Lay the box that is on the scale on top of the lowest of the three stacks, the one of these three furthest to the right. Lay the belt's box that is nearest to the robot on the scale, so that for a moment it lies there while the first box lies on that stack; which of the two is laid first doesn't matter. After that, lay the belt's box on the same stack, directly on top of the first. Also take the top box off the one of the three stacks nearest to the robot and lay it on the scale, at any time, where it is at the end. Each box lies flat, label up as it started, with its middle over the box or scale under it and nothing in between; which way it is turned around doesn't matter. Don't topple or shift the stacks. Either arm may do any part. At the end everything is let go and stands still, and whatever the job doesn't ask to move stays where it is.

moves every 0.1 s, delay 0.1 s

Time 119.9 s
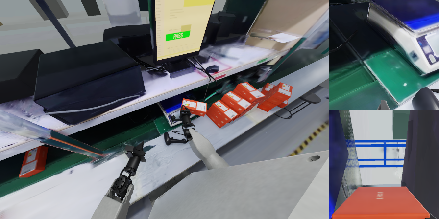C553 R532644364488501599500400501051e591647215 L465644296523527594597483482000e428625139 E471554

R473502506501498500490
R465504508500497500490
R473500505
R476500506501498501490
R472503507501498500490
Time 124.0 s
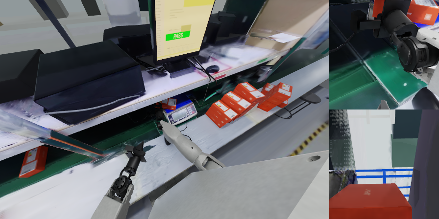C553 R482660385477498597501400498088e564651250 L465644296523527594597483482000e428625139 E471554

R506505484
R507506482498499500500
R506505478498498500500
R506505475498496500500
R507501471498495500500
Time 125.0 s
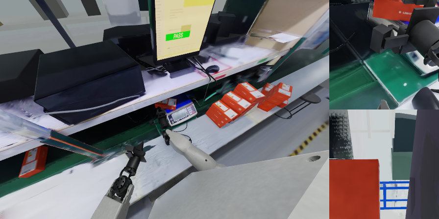C553 R487653363467498595501400498088e582651236 L466644296523527594597483482000e428625139 E471554

R505488481499497500500
R503492486
R502499493
R501502497
R501504498
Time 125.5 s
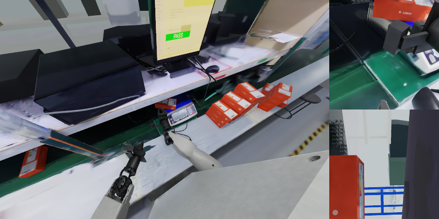C553 R489648356464497593501400498088e588650232 L466644296523527594597483482000e428625139 E471554

R500504499
R500504499
R500503499
R500503499
R500503499
R500503499
R500503499
R500502499
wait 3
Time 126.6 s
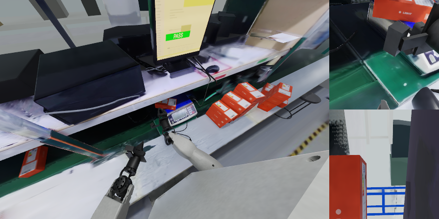C553 R489648356464498593501400499088e588650232 L466644296523527594597483482000e428625139 E471554

hold
hold
hold
hold
hold
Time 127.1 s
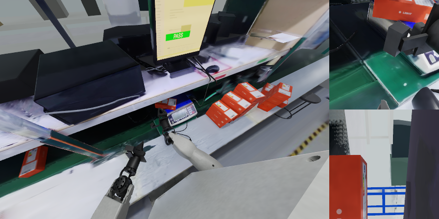C553 R489648356464498593501400499089e588650232 L466644296523527594597483482000e428625139 E471554

hold
hold
hold
hold
hold
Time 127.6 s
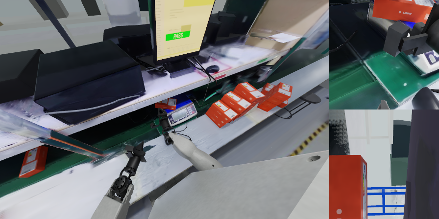C553 R489649356464498593501400499089e588650232 L466644296523527594597483482000e428625139 E471554

hold
hold
hold
hold
hold
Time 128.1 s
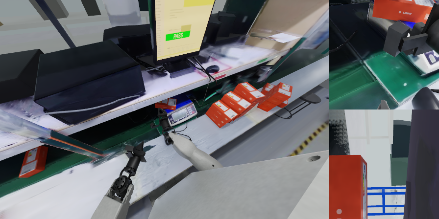C553 R489649356464498593501400499089e588650232 L466644296523527594597483482000e428625139 E471554

done
